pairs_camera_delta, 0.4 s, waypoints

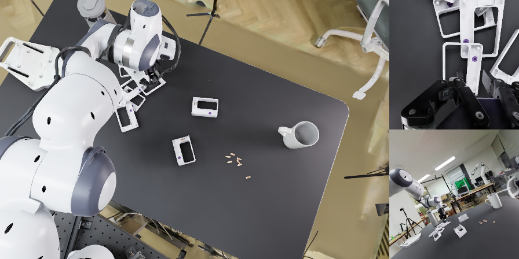R -175 -203 985, -14 33 93, -64 -75 16, 38. Camera 964, 0 -20 -98

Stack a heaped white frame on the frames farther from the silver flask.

position x=-3 y=-1 z=+15 rotation rx=+1.3 ry=+0.0 rz=+0.3
